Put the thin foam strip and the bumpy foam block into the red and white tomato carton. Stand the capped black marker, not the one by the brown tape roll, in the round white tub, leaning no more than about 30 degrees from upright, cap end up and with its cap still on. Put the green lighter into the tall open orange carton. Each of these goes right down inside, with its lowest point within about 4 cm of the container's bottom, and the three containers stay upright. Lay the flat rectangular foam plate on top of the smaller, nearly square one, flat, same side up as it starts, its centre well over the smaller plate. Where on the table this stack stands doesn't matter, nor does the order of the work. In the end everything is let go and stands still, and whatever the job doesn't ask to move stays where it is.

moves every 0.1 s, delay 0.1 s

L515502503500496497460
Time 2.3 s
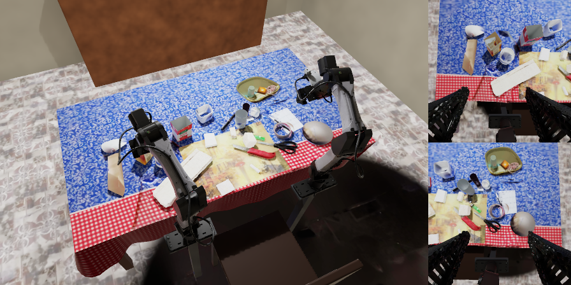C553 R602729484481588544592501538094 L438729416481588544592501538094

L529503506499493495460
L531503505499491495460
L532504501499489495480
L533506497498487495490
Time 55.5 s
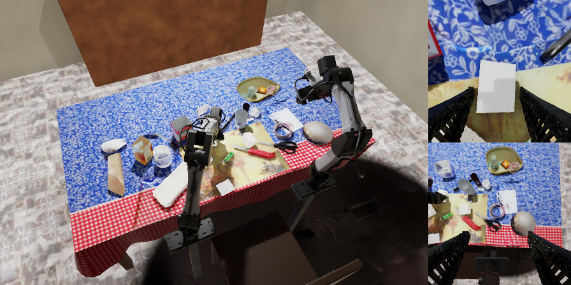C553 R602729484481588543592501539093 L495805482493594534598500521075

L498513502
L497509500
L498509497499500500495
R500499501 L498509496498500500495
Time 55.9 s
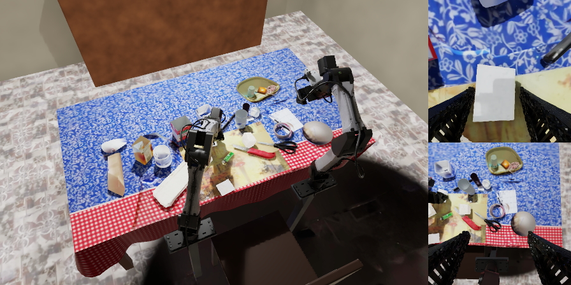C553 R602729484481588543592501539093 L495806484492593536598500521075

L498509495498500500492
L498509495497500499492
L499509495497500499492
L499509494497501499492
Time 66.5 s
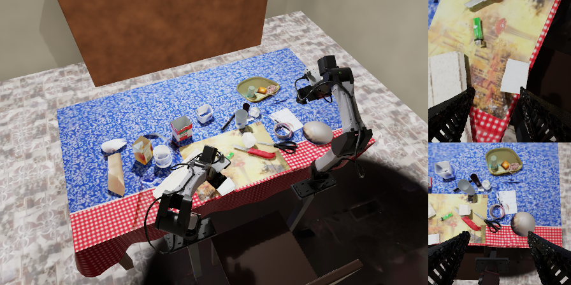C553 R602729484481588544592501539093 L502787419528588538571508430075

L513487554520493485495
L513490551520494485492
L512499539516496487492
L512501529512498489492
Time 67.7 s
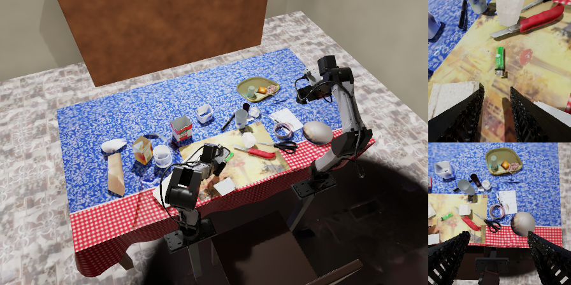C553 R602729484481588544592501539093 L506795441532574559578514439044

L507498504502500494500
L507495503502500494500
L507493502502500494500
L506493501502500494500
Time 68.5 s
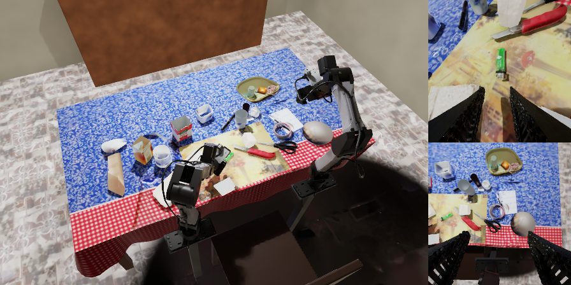C553 R602729484481588544592501539093 L507796442533573560578514440043

L506495499501501495500
L506494499501501495500
L506494499501501495500
L506494499501501495500
L506494499501501495500
L506494499501501495500
L506495499501501495500
L505495500501501495500
L504495501501500496500
L503494501501500497500
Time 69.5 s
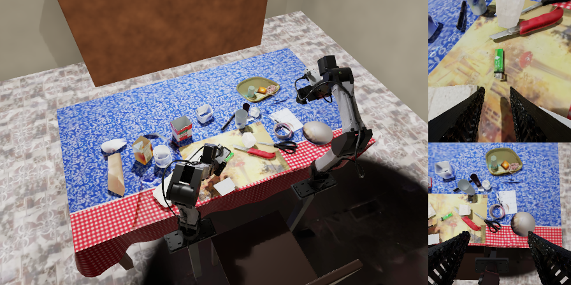C553 R602729484481588544592501539093 L508796442535573559579512439043

L502495501
L502495501
L502495501
L501495501
L501495501
L501495501
L502495501
L502495501
L505505508
L507514515502500497500
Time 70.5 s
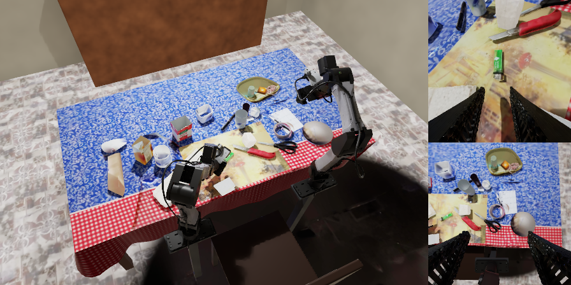C553 R602729484481588544592501539093 L508796442536572559579511439043

L509522517502500497500
L510521517502501497500
L509513515504501497500
L508510513505501498500
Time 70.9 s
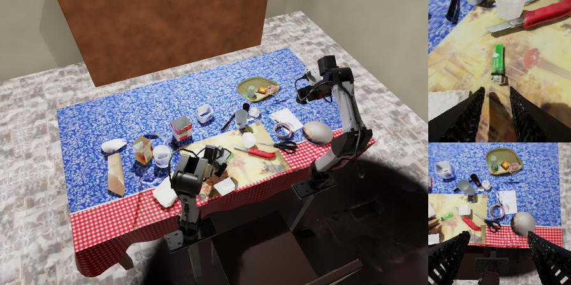C553 R602729484481588544592501539093 L509804445536573558579509439043

L507509511504500498500
L506512508503500499500
L503512503
L500512499
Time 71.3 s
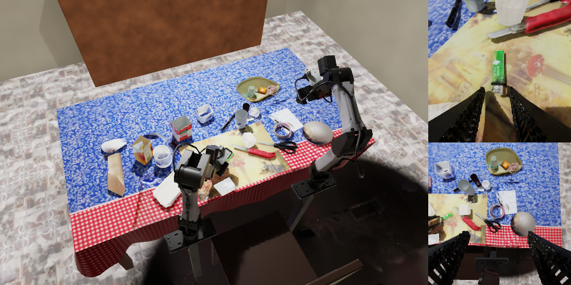C553 R602729484481588544592501539093 L512805449538568562579511439043

L498512495496500502495
L497513495496500502495
L497512495496500502492
L497512495496500502492
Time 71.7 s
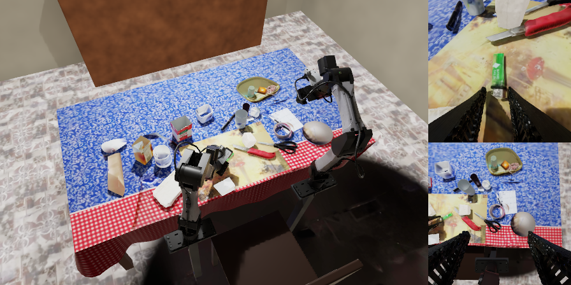C553 R602729484481588544592501539093 L512805449539567563579511439037

L497512494496499502492
L497512495496499502492
L496512495496499502492
L496512495496499503492
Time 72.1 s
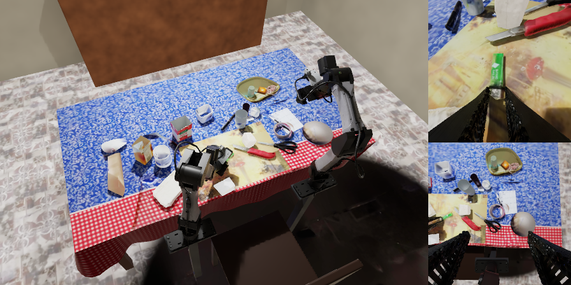C553 R602729484481588544592501539093 L512805449540567563579510439027

L496512495496499503492
L496512495496499503495
L496512495496499503495
L496501494496499503506
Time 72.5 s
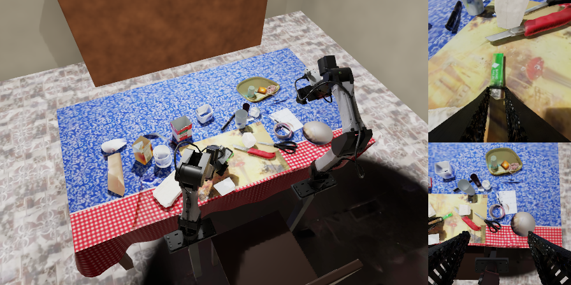C553 R602729484481588544592501539093 L512806449540567563579510439026

L496491494496499502500
L494477489496500502500
L492465486496500502500
L482451487498501510500
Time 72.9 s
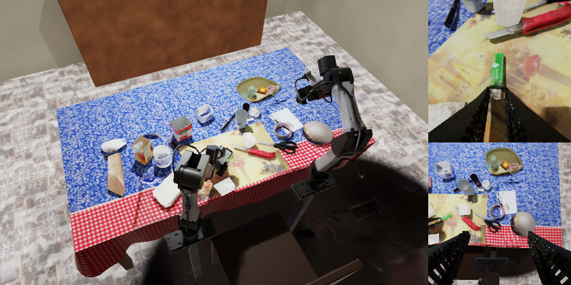C553 R602729484481588544592501539093 L512803447539569560578509439026

L473446487499502517500
L463444488498504524500
L453446487497504528500
L445450486494504531500
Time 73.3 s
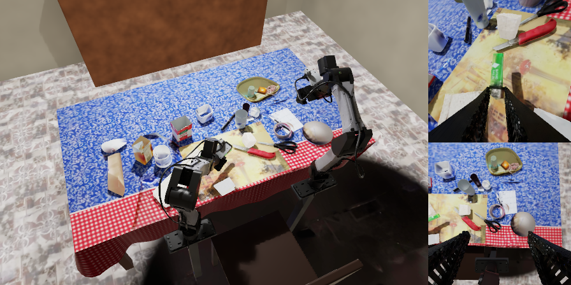C553 R602729484481588544592501539093 L507786445533572561575519437026

L442452484492504532500
L439453484490504532500
L437453484489504531500
L434453485488504531500
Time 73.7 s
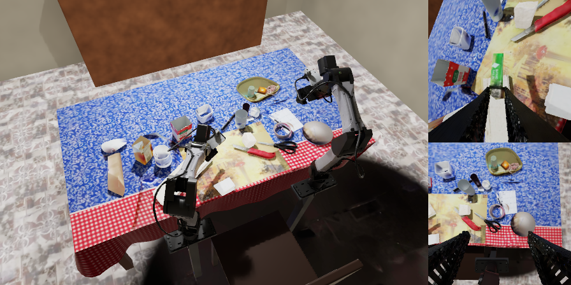C553 R602729484481588544592501539093 L492770446514580558567536435026

L434455486486505530500
L433462488483505530500
L432467489481505529500
L438473488481505526500
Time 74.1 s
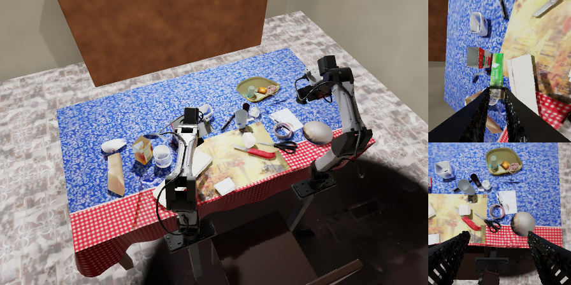C553 R602729484481588544592501539093 L473754448493585552556547431026

L444477488482505522500
L450479488483505520500
L464485487486505515500
L464486489487505514500
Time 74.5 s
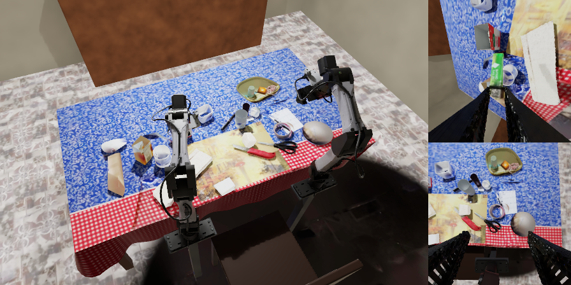C553 R602729484481588544592501539093 L457747450478588542545547424026

L461486490486505514500
L453482495485504515500
L463486493488503513500
L463489491486504513500
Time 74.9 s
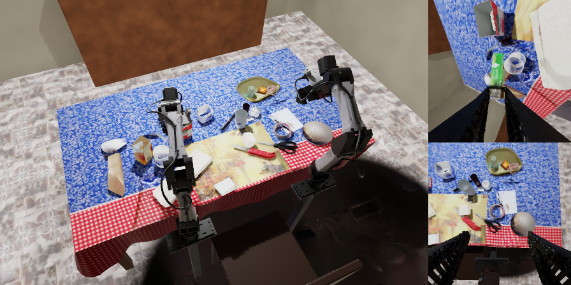C553 R602729484481588544592501539093 L446743452469588535538545419026

L461491491485505513500
L452489496484506514500
L448494496482506514500
L449498494480507514500
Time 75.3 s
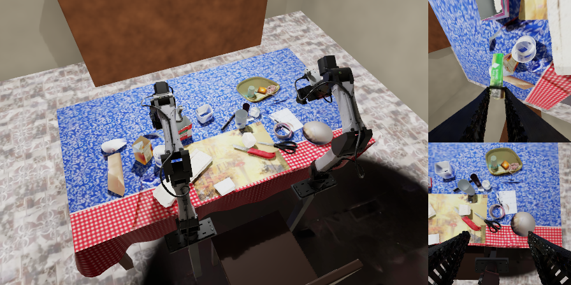C553 R602729484481588544592501539093 L434741456461588529530542414026

L452499492480507514500
L454504491479508513500
L456506491480508512500
L459507490480507511500
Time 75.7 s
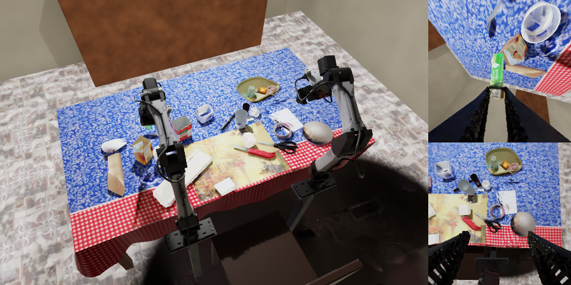C553 R602729484481588544592501539093 L420743459453586520521533408026

L470505488484505509500
L478507487485504507500
L484508486487504505500
L485511488488503504500
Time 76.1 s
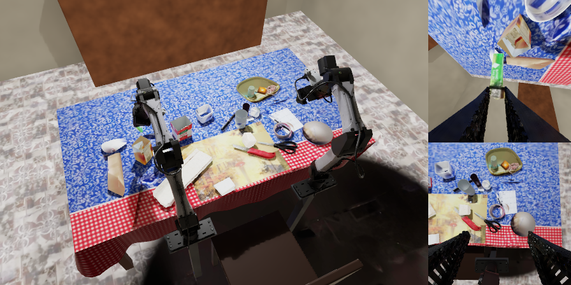C553 R602729484481588544592501539093 L412747460448584514514524404026

L487511488489502503500
L489512489490501502500
L492512490491501502500
L493512490492500501500
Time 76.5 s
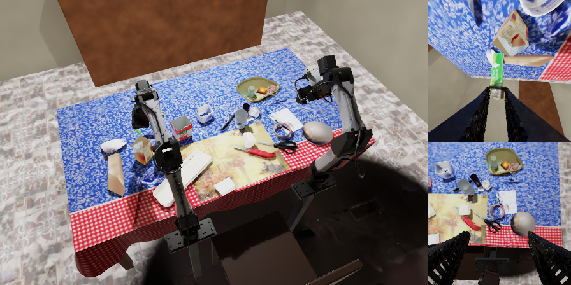C553 R602729484481588544592501539093 L410750459448585510512519403026

L493511491492500501500
L492508492494500502500
L492510492494500502500
L493508492494500502500
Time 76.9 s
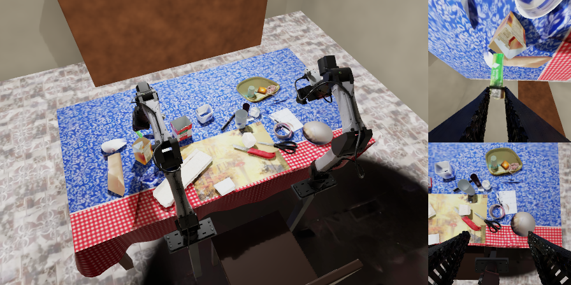C553 R602729484481588544592501539093 L411753459449586507512515402026

L493501492495500502500
L492497493496500503500
L492497493496500503500
L492497493497500503500
L492496493497500503500
L492496493497500503500
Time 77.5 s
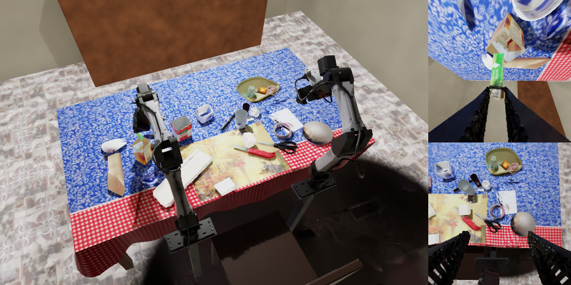C553 R602729484481588544592501539093 L411755459450586506512514402026

L493497492496500503500
L493497492496500503500
L493497492496500503500
L492497492496500503500
L493497492496500503500
L493497492497500502500
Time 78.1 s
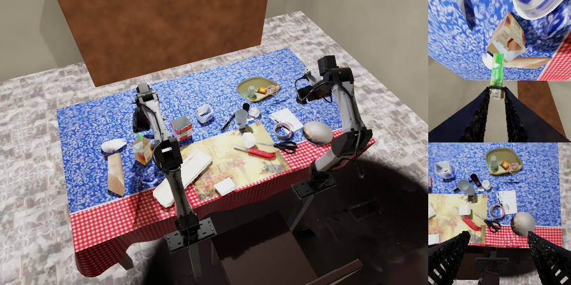C553 R602729484481588544592501539093 L410755459449586506512513402026

L494497493497500502500
L494498493497500502500
L495498493497500502500
L495498493497500502500
L495498493497500502500
L495498494497500501500
L495498494497500501500
L496498494
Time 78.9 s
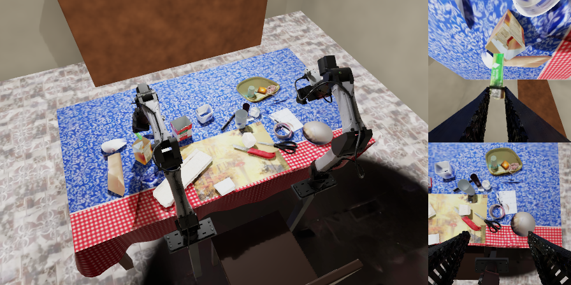C553 R602729484481588544592501539093 L410755458448585505512513401026

L496498495
L497498495
L497498495
L497498495
L497498495
L495508494497499501500
L493517492495499500500
L494527492494499499500
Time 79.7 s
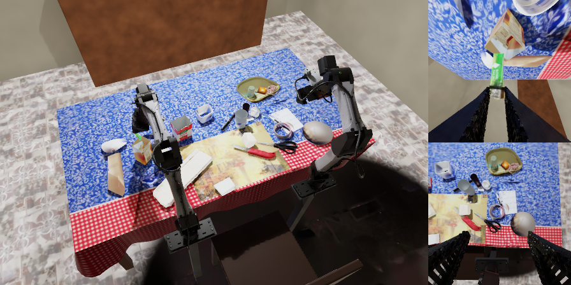C553 R602729484481588544592501539093 L409757458449586504512511401026

L496526495494499499500
L497525498495500498500
L499526500495500498500
L500533499493500497500
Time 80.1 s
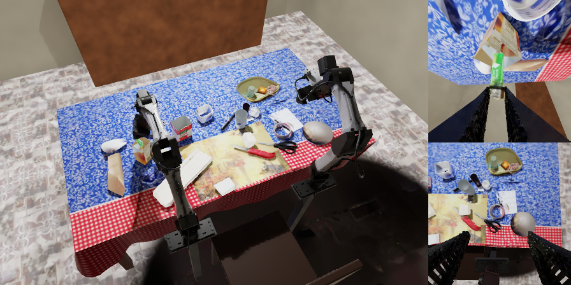C553 R602729484481588544592501539093 L409765457451587498513505401026

L501537499492500496500
L501533499493500496500
L501527498494500497500
L502522498495500497500
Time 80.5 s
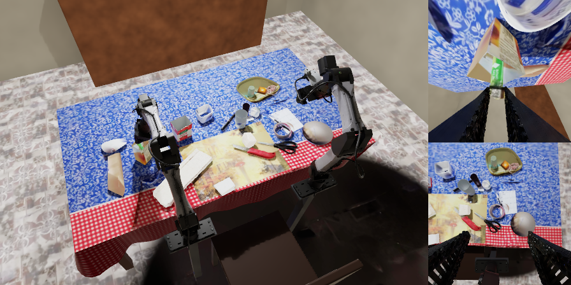C553 R602729484481588544592501539093 L409775457453588493513499401026

L503521497495500497500
L502516497496500497500
L503512497497500497500
L503508497497500498514
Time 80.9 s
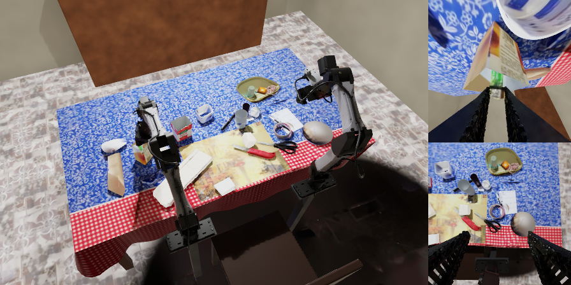C553 R602729484481588544592501539093 L409779457454588491513497401026

L503506497498500498508
L503506496497500498500
L503506496497500498500
L503506496497500498500
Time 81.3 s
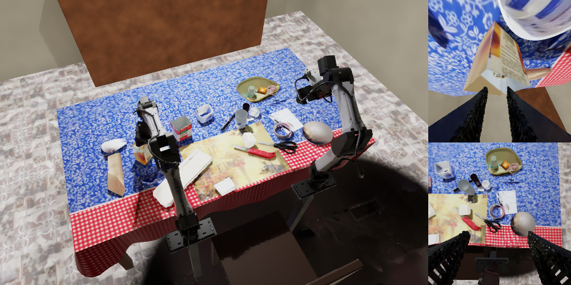C553 R602729484481588544592501539093 L409779458454588491513497401034

L503506496497500498500
L503506496497500498500
L502491497500500499500
L501476497503500501500
L503468498507497500500
L506459499510493499500
L518453500515488496500
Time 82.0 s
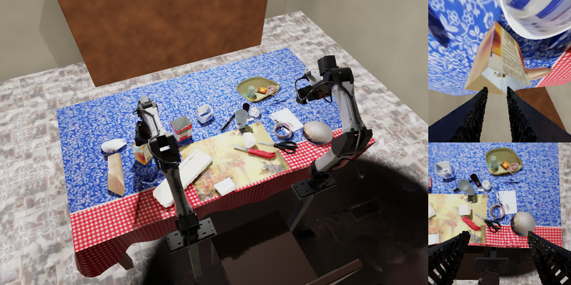C553 R602729484481588544592501539093 L408778458453588493513499401034

L531453500518485492500
L544460499518485490500
L552462501518486489500
L551465503518489490500
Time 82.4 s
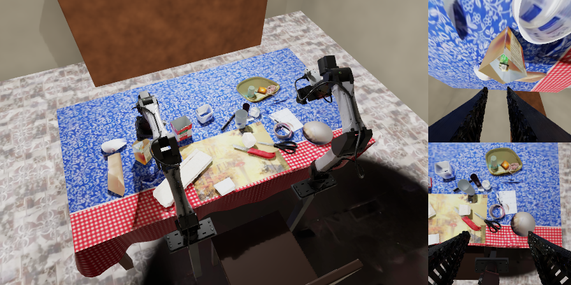C553 R602729484481588544592501539093 L413770460456590500525512404034

L552471502517490489500
L551478501516490488500
L552480504517491488500
L553481509518492488500
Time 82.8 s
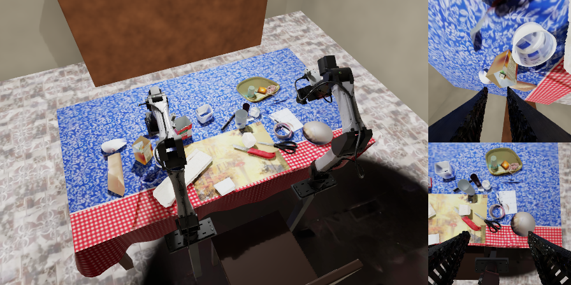C553 R602729484481588544592501539093 L427764462463592508534522408034

L554481513520492488500
L552480516521492487500
L538481513518493490500
L538482514518494489500
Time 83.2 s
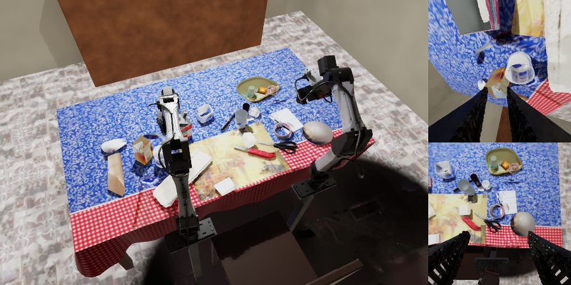C553 R602729484481588544592501539093 L442764464470594517540529413034

L540484515518494488500
L548485517519494486500
L539483516517496488500
L540484517517496487500
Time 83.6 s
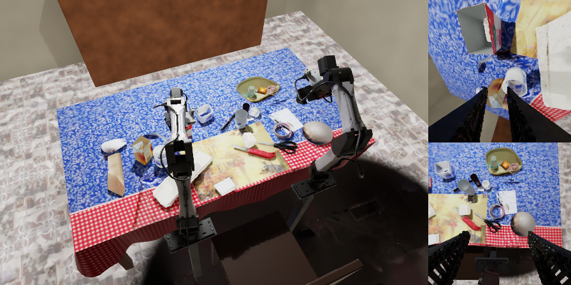C553 R602729484481588544592501539093 L453765467476594525546534418034

L541485518518495486500
L546487519519495484500
L551488522520495482500
L553488525520495481500
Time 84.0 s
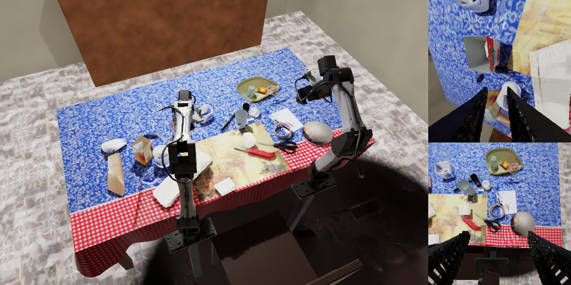C553 R602729484481588544592501539093 L463767470484593533552537423034

L549487525520495481500
L548489526520495480500
L548489526520495479500
L546487527520495479500
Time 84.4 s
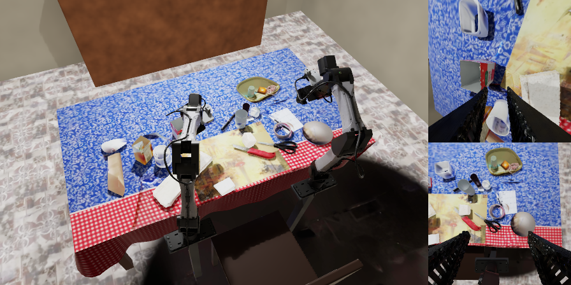C553 R602729484481588544592501539093 L477773475494591542559537429034

L546488529520495478500
L546489530520495477500
L544490529519496478500
L544493530518497477500
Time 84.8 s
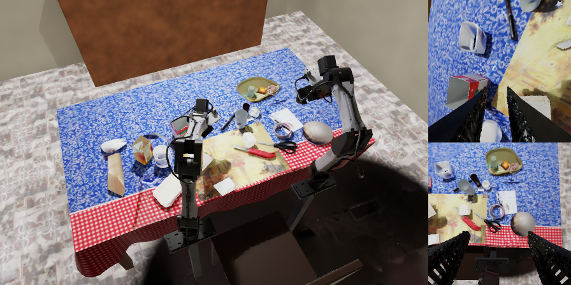C553 R602729484481588544592501539093 L488778480505586551568535436034

L544498532518497477500
L542502531516497477500
L542510531514498477500
L541512530513499477500
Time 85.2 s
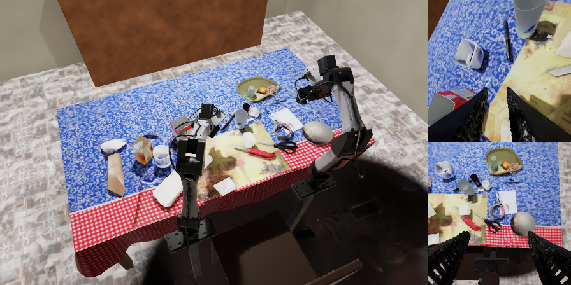C553 R602729484481588544592501539093 L497782485515578561576530442034

L538508529513499478500
L532504527512500481500
L527499525511500485500
L523496522510501488500
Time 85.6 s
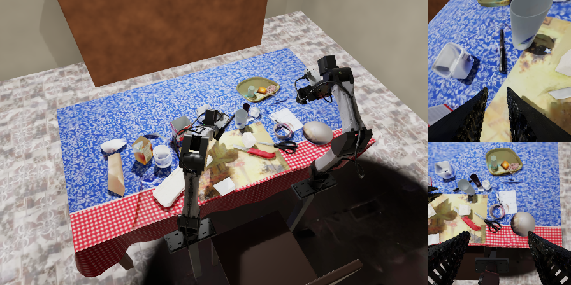C553 R602729484481588544592501539093 L505791491524572566581523446034

L520495518508501490500
L518494516507502491500
L517492515506502492500
L516491516506502493500
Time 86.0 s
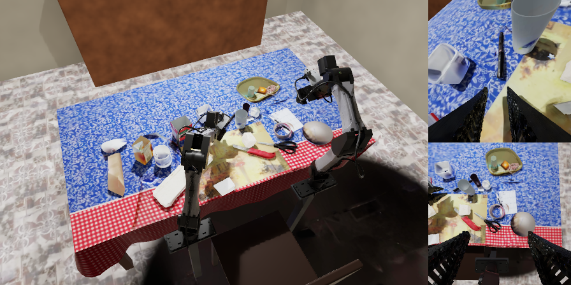C553 R602729484481588544592501539093 L507795494526569568583520448034

L516489516507503493500
L516487518507503494500
L516485519508503494500
L516483518508502494500
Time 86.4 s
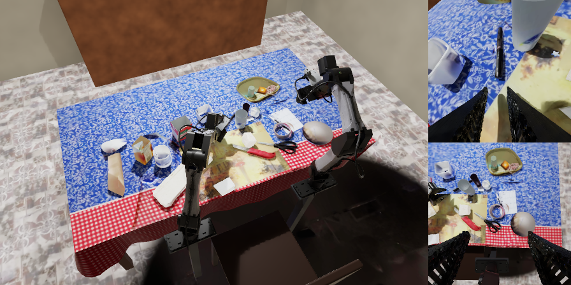C553 R602729484481588544592501539093 L508799495526570567583519448034

L515481516508502494500
L514480514507502494500
L513479514507502494500
L512480514507502494500
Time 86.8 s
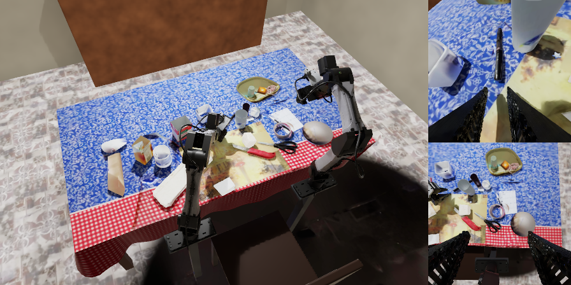C553 R602729484481588544592501539093 L508799495526569567583520448034

L512480513507502494500
L512481513507502494500
L512481513507502494500
L512481513507502494500
L512481512506502494500
L512482512506502494500
L512482512506502494500
L512482512506502494500
L512482512506502494500
L512482512506502494500
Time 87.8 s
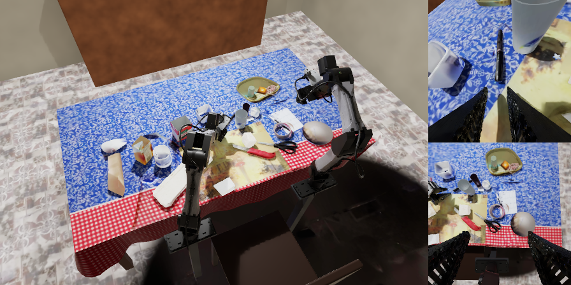C553 R602729484481588544592501539093 L509799496527568568583519448034

L511483511506502495500
L509488507504502497500
L505494503502501498500
L503498501
